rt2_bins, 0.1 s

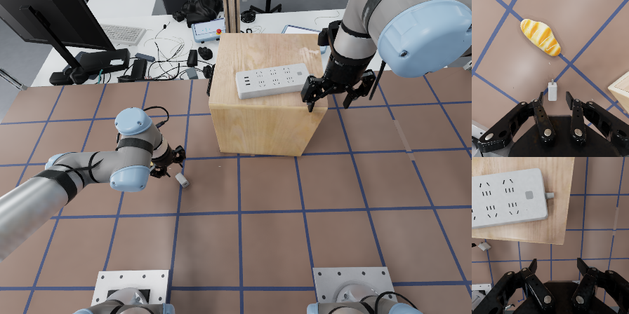R 516 -251 361, -4 -5 -100, 1 -100 5, 88. L 464 239 101, 0 0 -100, 64 -77 0, 55. Camera 177 -21 796, 43 3 -90, -2 -100 -5

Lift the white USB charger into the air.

0 128 128 128 128 128 128 1 128 128 124 128 128 128 96
